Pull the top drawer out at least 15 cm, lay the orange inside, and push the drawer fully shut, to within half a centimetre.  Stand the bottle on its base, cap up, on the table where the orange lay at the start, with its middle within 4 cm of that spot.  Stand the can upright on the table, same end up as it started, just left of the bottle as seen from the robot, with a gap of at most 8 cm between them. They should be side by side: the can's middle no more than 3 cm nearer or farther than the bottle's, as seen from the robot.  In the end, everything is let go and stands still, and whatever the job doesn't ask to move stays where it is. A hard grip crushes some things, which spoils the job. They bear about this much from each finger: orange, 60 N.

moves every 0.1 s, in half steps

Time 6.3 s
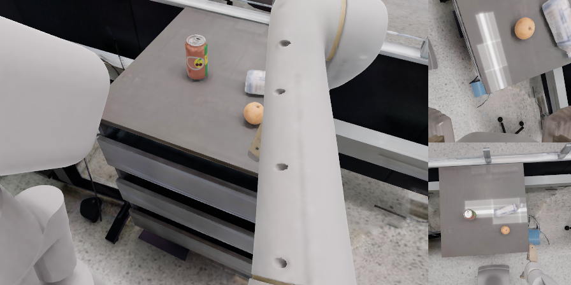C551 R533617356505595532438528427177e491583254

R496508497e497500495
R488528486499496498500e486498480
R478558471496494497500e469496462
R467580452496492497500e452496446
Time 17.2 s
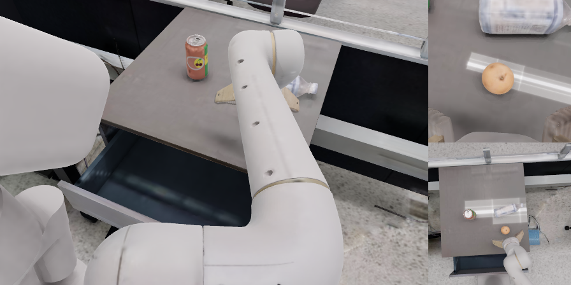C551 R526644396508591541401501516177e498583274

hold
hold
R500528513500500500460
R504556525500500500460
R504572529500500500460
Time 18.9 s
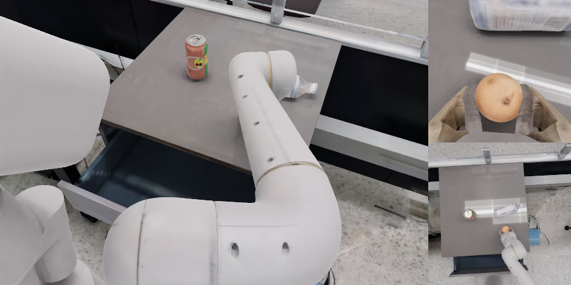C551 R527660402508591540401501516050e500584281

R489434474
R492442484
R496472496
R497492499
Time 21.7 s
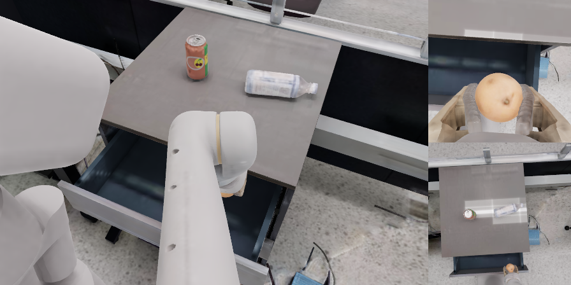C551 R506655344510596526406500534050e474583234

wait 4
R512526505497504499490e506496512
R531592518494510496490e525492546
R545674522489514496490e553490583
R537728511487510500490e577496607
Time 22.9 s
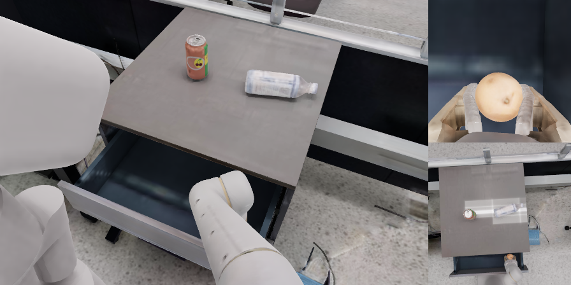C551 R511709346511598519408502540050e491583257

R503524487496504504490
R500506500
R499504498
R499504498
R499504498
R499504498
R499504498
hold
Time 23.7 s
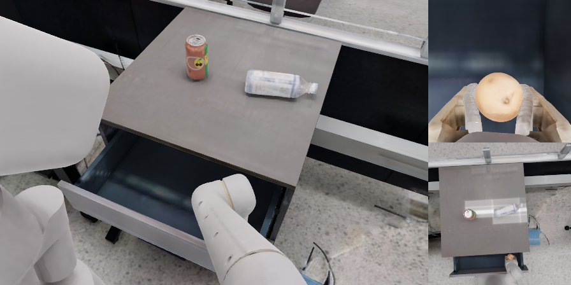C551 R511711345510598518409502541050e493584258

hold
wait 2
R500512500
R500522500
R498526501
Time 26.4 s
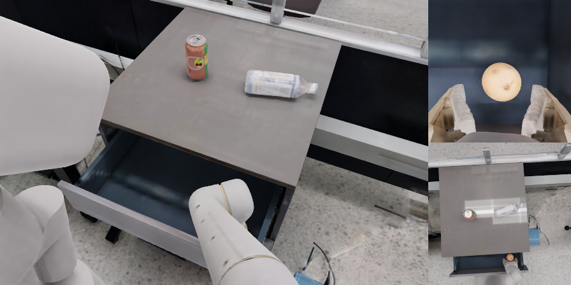C551 R508708340508598516409501540085e489583254

R490378458504502496500
R497424477504502496500
R502468495
R499494498
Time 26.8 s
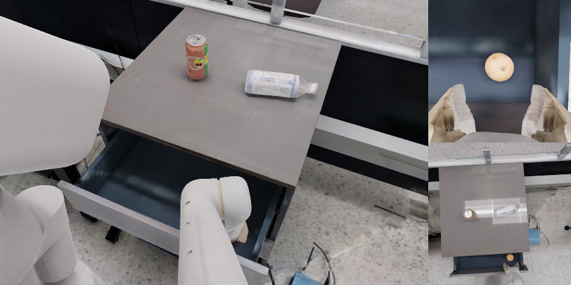C551 R507696336509598518409501541085e477581243

R499496498
R500496500
R502496499
R502496499
R499496498
R499496498
R502496499
R502496499
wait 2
R486470462
R469444426
R471460416504502496500
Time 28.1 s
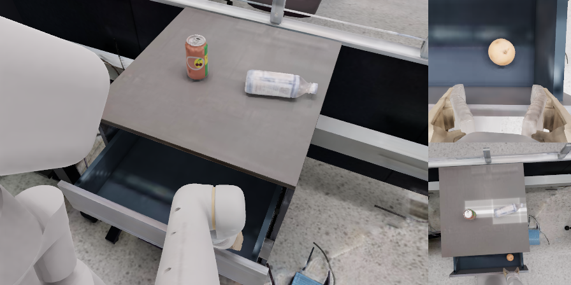C551 R503691328508598518408500540085e466581235

R476490427506502495500
R476506429504502496500
R485504452
R495528476506502495500
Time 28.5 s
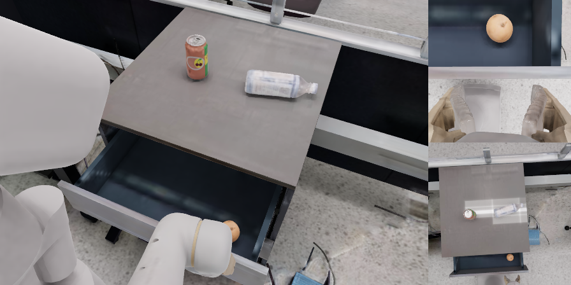C551 R499692317511597522409501541085e450582227

R495558491509500495500
R496548488
R511520521504500498500
R524506555506500499500
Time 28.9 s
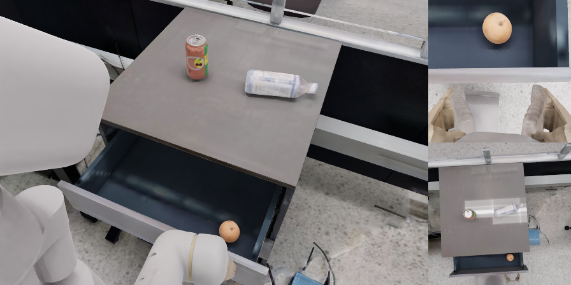C551 R500698318514596526409502542085e453582229

R524506571506498499500
R517504556506498499500
R515504557509498500500
R524506562508500498500
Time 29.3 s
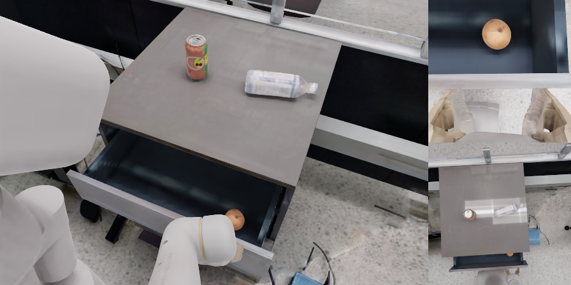C551 R505699329516594530409502542086e464581235

R524504575509498500500
R515504557507498501500
R515504557506498499500
R521504563506500499500
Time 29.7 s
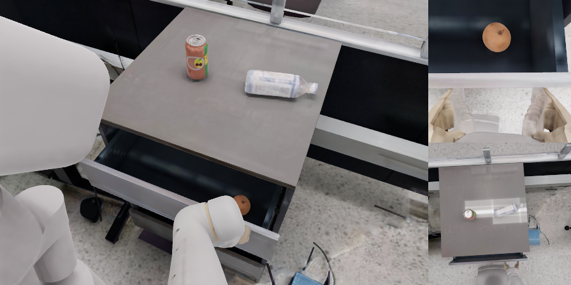C551 R510699341518592535409502542086e475581242

R524504573508498498500
R515504555506498499500
R512506546
R514506540504500500500
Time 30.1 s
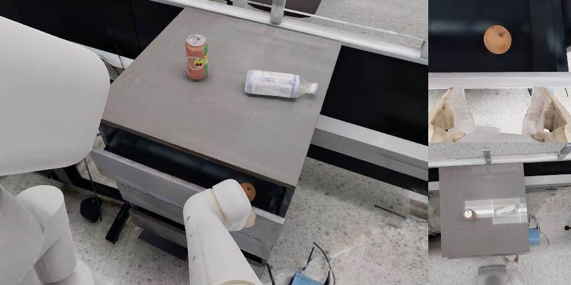C551 R514699351519590539409502542086e483582248

R512504541
R509504531
R506504526503498501500
R505504522
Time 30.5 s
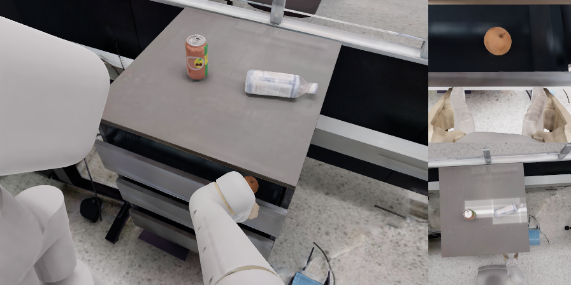C551 R517699357520589541409501541086e487583252

R503504519
R502504517502500499500
R500504513
R499502512
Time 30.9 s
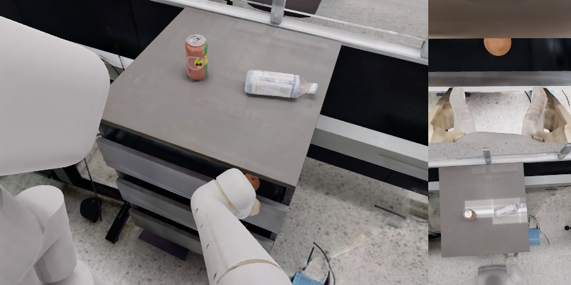C551 R518699359520589541409502542086e489583254

R502502513
R503502514
R501502511
R499502507
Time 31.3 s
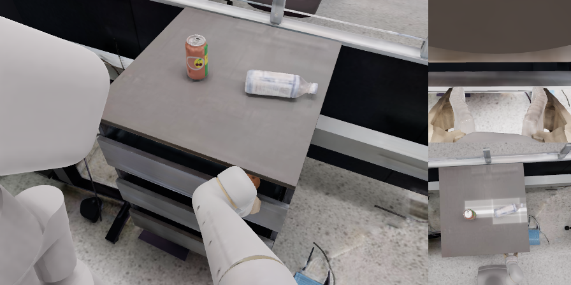C551 R518699360520589541409502542086e490583255

R498502505
R498502505
R498502505
R498500505
R498500505
R498502505
R498502505
R498500505
R498500505
R498502505
R498502505
R498500505
R504492503503504501500e496500497
R517464494501514502500e483496480
R529426477499524503500e460490457
R530390462501532506500e438488435
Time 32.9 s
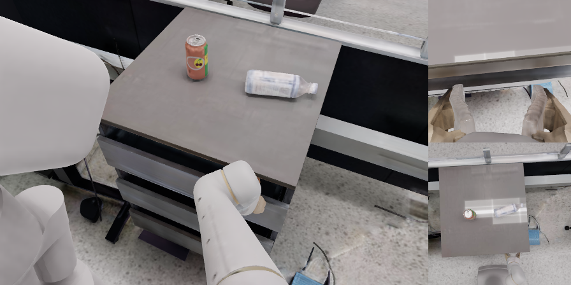C551 R521691357522590537415499552086e485582250

R513372451501534511500e426490425
R491364442501532515500e420492422
R470366441503524519500e419498424
R454374454505514520500e425502432
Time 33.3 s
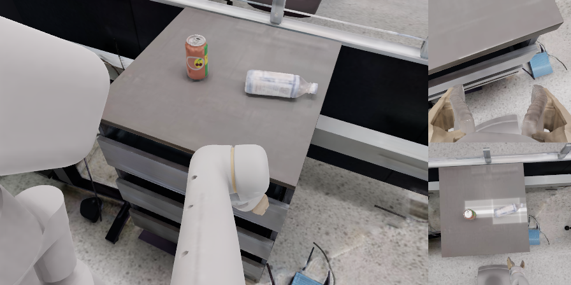C551 R518666345516593532427489568086e471581236

R452398464506508517500e440504448
R469434475505506509500e460504464
R488470490e481502485
R496492497
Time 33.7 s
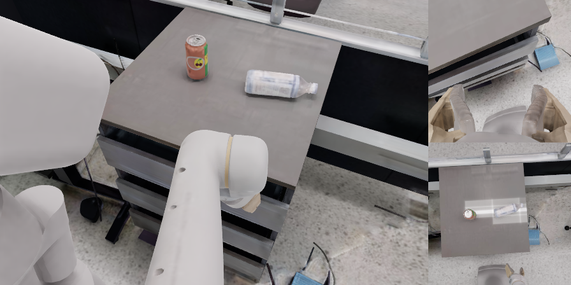C551 R513655341512593534430483570086e464582230

hold
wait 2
R501496506502502504500e506500504
R511490521505506513500e529498517
R524482544507514528500e559498537
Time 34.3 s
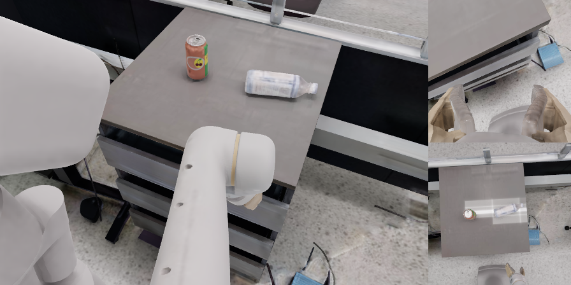C551 R514652344507593536434477572086e468582232

R541482567507520541500e592498561
R558480587506524548500e611502587
R573482604505528554500e624506612
R586488620502530557500e626514634
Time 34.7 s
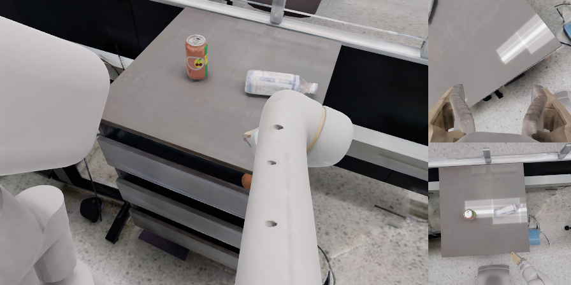C551 R527645360483589543462454580086e487582248

R595496634498532555500e621524656
R605510637495534552500e612534672
R599518643491530545500e593542684
R582524649489524535500e572550692
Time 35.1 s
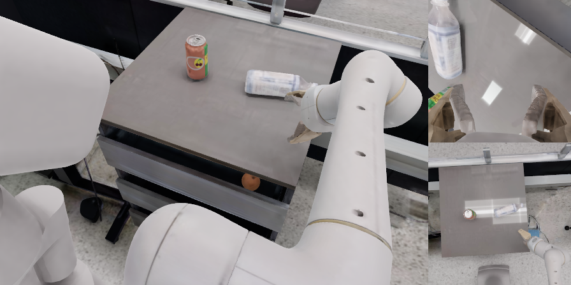C551 R548642386465580548500448586086e506589279

R560528649487520527500e550556692
R536528646487516518500e529560682
R512528639487510509500e511560667
R492526625487504505500e499558648
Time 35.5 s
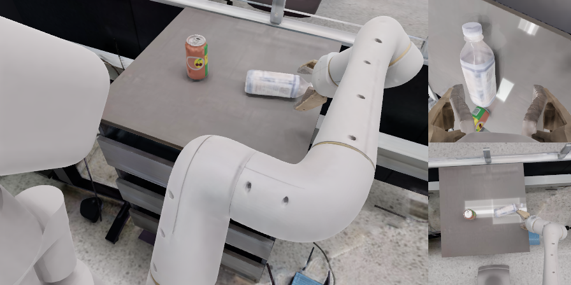C551 R555643412461579547515455588086e512599311

R478526607487502502500e491554623
R474526582491500500500e489542593
R481520550493498499500e490528556
R491514522e496514527
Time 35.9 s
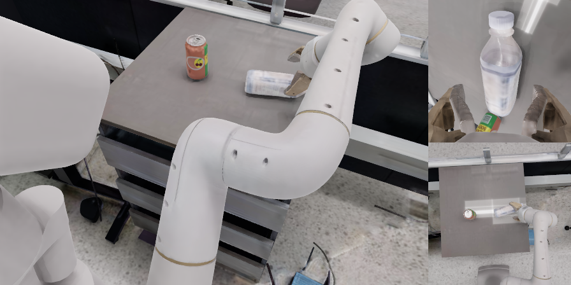C551 R551645426461581544516459590086e510605327

R497512508
R497508504
R497508504
R499506503
R499506503
R499506503
R499506503
R499506503
R499506503
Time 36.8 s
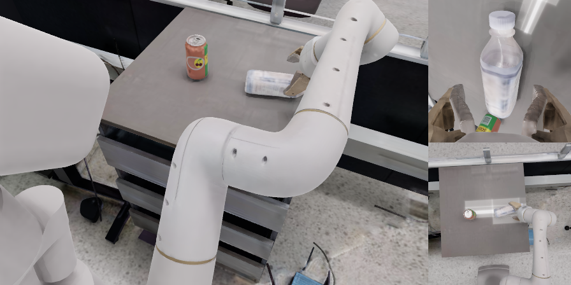C551 R551646426461581543516460590086e510606328

R499504503
hold
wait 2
R489528510496500502500
R480554519490500503500
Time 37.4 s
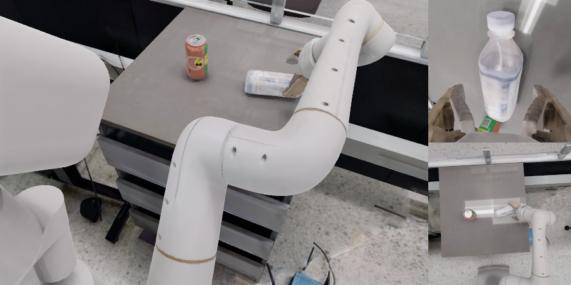C551 R550649427461582542516462591086e510607329

R474564524487498502500
R480552522491498500500
R487536513494500501500e480508532
R491526509e480506531
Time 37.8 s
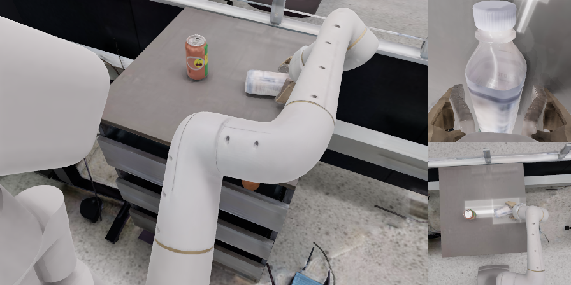C551 R547658430460584537516467593086e507608335

R495518507497500499478
R496512504498500501478
R496512502498498501460
R498510501498500501460
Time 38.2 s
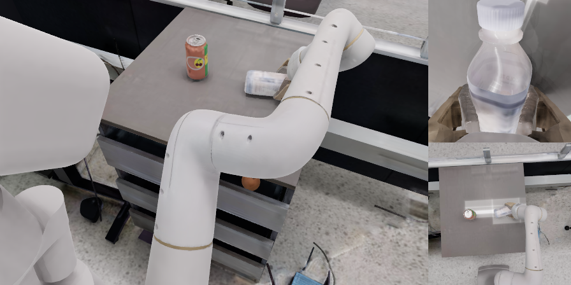C551 R546659431460584536516467593062e506609336

R500508500498500501460
R500508500498500501460
R500510500498500501460
R495478487508500498490
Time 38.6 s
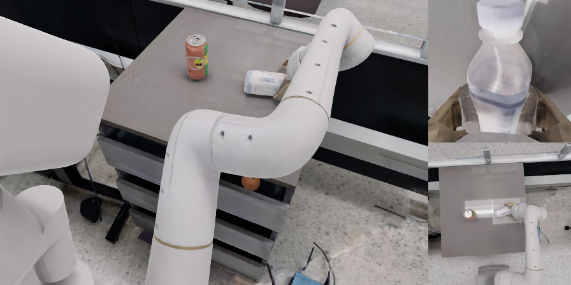C551 R546659431460584537516466593061e505608336

R491448473519500497490
R490452476515500499490
R493464490509500500490e486478485
R496490500e488496506
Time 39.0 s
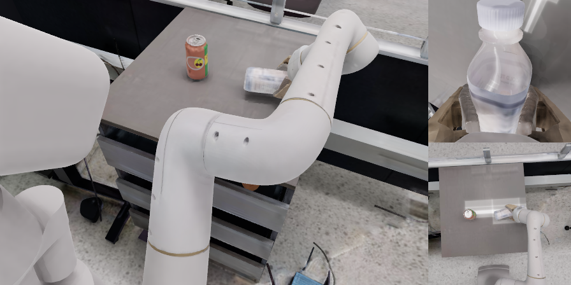C551 R545653428461581543516460590061e503601330

R496494502
hold
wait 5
R501494497501498497490e498496496
R500484496506494490490e492484484
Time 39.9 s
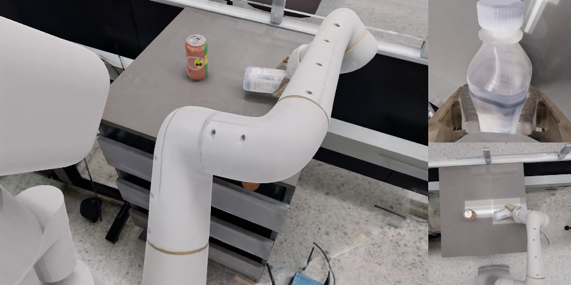C551 R545653428462582543514459590061e502600329

R499470489513488482490e485466465
R496452484520482474490e477452442
R493442477525476465490e474442421
R489436470530470458490e473438402
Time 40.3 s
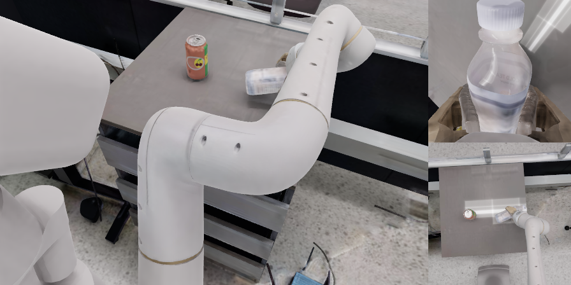C551 R546646424473583549490447584061e498592318

R484434463533464454490e475440385
R480436456535460449490e483450369
R477442454537456445490e493462358
R469448453538452443490e507478351
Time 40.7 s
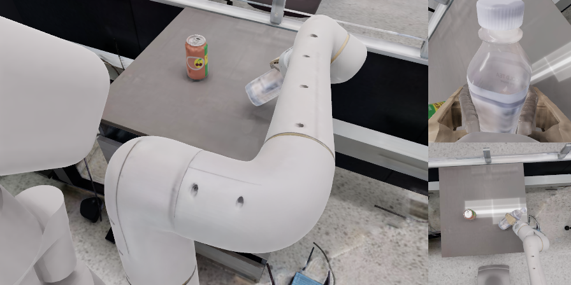C551 R543637416489577562445443561061e495583294

R464458455537450441490e521498351
R460466460537450441490e532514359
R473480451536454442490e537530365
R452480468538452447490e550546378
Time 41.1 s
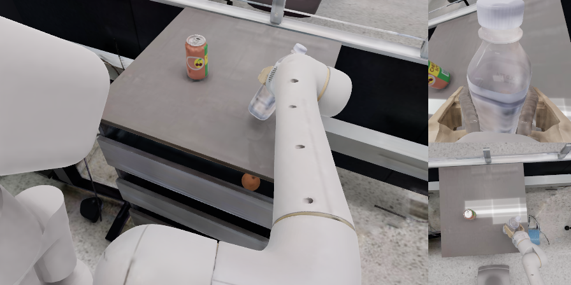C551 R537634407496564577408467523061e501586268

R444484481536456451490e551552398
R453490479532464457490e549554415
R456490484528470463490e543550434
R467492488522478473490e534542452
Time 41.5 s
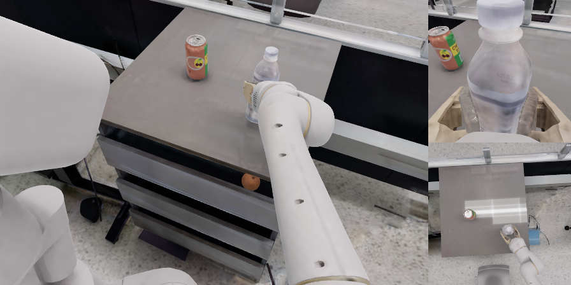C551 R528634404493549587400495495061e509594253

R477494494513486487490e522526473
R489494496506494495490e510512488
R497494499
R500494500
